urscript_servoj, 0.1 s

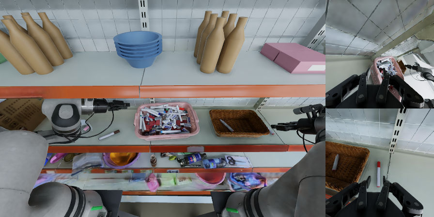R joints 45 -66 -116 -140 -69 159 -34, 383 -645 68, 59 15 -79, 24 -97 0, 46. L joints -77 -78 116 -153 34 170 24, 476 225 130, 43 -80 -42, -36 -58 73, 47. Camera -28 0 622, 70 1 -71, 1 -100 -1
servoj([0.7875, -1.1595, -2.0290, -2.4380, -1.2117, 2.7823, -0.5873]) # right
rq_move(124) # right
servoj([-1.3480, -1.3578, 2.0306, -2.6748, 0.5944, 2.9674, 0.4274]) # left
rq_move(122) # left

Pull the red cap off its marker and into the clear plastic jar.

servoj([0.8044, -1.1557, -2.0389, -2.4246, -1.2224, 2.7845, -0.5672]) # right
rq_move(122) # right
servoj([-1.3459, -1.3507, 2.0358, -2.6799, 0.6000, 2.9730, 0.4300]) # left
rq_move(124) # left
